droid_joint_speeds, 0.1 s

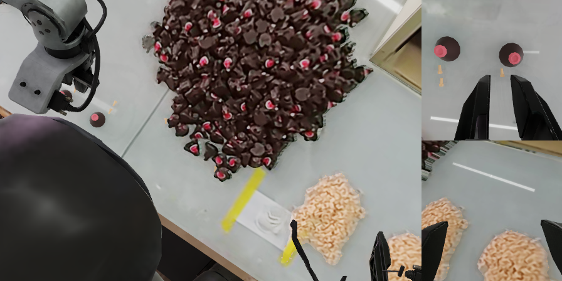R joints -7 -20 -40 -29 -15 52 81, 242 -265 86, 72 35 -60, 40 -91 -5, 82. L joints -81 83 -97 -2 22 -53 -52, 158 219 15, -26 -3 -97, -13 99 1, 18. Camera 120 -48 693, 13 10 -99, 60 -80 0

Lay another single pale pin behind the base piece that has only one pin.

[0.00, 0.00, 0.00, 0.00, 0.00, 0.00, 0.00, 0.00, -0.09, 0.21, 0.13, -0.25, 0.36, -0.25, 0.23, 0.77]
